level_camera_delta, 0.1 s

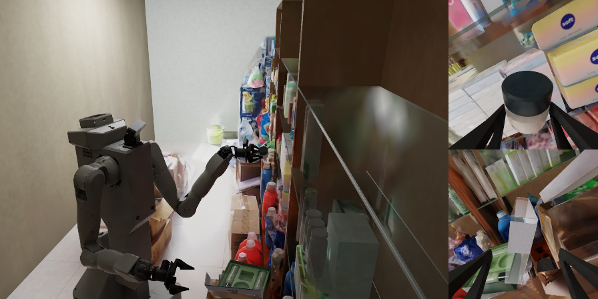R -150 1008 1163, 98 -1 -20, -18 44 -88, 89. L 221 718 1891, 98 -3 -20, -17 44 -88, 57. Base. Head 23 28. Camera 1518, 0 34 94, 100 0 0

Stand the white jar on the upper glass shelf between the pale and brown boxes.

R487503503500500500501 L511472542489496499494 B500500500
